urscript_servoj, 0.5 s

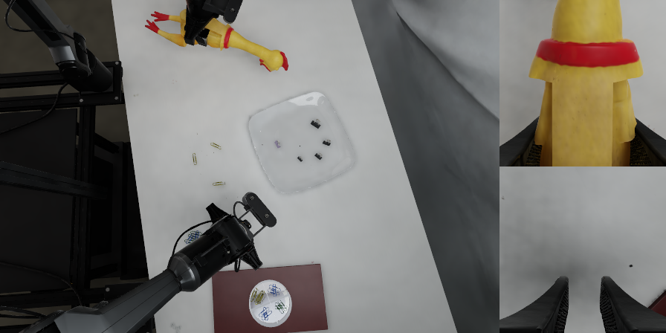R joints 23 103 -59 -1 51 -4, 283 -177 60, 1 -1 -100, 46 -89 1, 23. L joints 10 99 -69 0 67 33, 315 313 126, 0 0 -100, -52 -86 0, 54. Camera 319 -160 757, 4 19 -98, 98 -21 0
servoj([0.4056, 1.7952, -1.0223, -0.0131, 0.8980, -0.0621]) # right
rq_move(197) # right
servoj([0.1675, 1.7219, -1.2129, 0.0041, 1.1717, 0.5830]) # left
rq_move(116) # left

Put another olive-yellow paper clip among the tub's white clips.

servoj([0.7184, 1.9546, -1.1986, 0.0074, 0.8977, 0.6930]) # right
rq_move(196) # right
rq_move(126) # left
